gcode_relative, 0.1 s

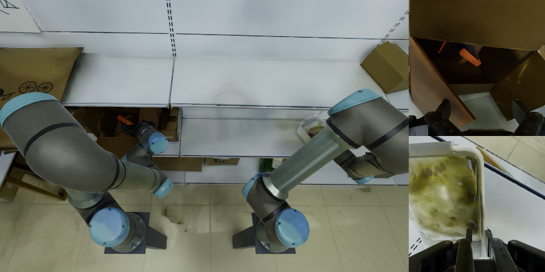R 511 -654 150, 45 0 -89, -42 89 -21, 20. L 486 332 293, 64 54 -54, -42 84 34, 88. Camera -80 9 1193, 48 -2 -87, 0 -100 2

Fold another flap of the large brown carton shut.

T1 G91 G1 X0.0 Y0.0 Z0.0 A0.0 B0.0 C0.0 S20.6
T2 G91 G1 X0.0 Y10.3 Z-9.3 A-0.8 B0.4 C-0.7 S87.6
